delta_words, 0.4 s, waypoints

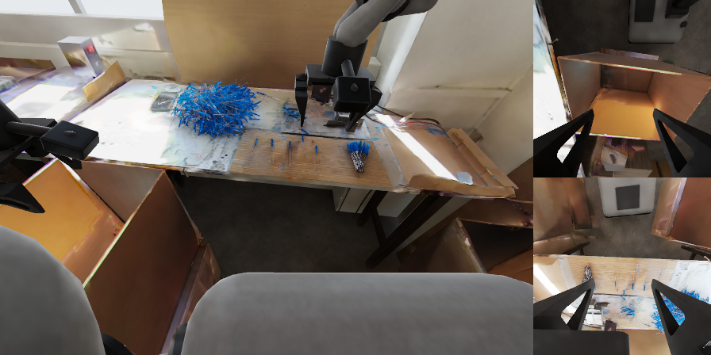R 119 204 348, -1 100 -1, -100 0 8, 89. L -338 248 218, -1 100 3, 1 3 -100, 89. Base. Camera 412, 1 72 69, 100 -2 0

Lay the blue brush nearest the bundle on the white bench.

R right 0 tipleft 1 L right 1 down 1 tipaway 0 B520497503
